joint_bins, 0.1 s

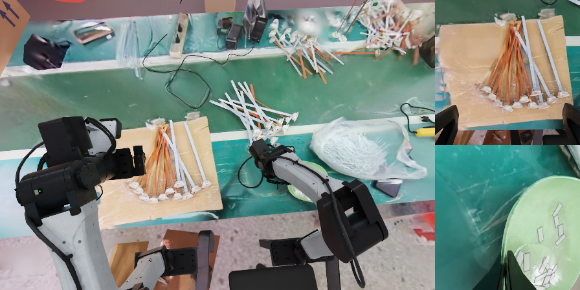R joints 22 98 53 -57 32 41, 247 -229 38, 4 -56 -83, -28 -80 53, 3. L joints 13 76 98 -84 6 10, 269 272 307, 48 0 -88, 1 -100 1, 98. Camera 72 43 829, 38 -2 -93, -8 -100 -1

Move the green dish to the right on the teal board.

128 129 126 131 128 127 0 128 128 128 128 128 128 255
